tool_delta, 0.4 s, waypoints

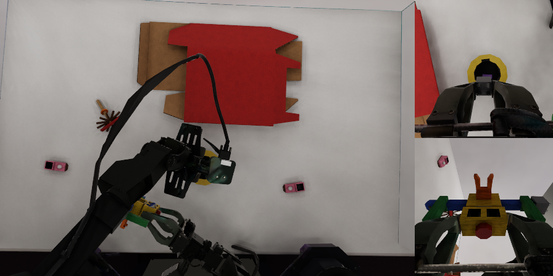R -111 688 -123, -82 1 58, -2 -100 0, 59. L -12 721 -11, 30 95 -8, -27 1 -96, 23. Camera 854, 1 100 7, 100 -1 0

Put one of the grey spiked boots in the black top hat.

R502502502500500502460 L499508529499500500477
